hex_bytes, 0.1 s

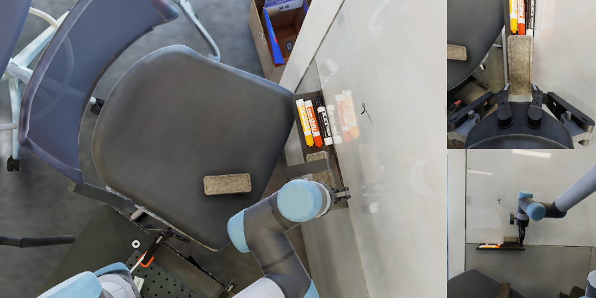R 241 1225 57, 36 93 6, 91 -36 18, 46. Camera 1410, 0 99 14, 100 0 0

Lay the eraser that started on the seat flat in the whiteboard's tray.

7FE80A801800800800EC9
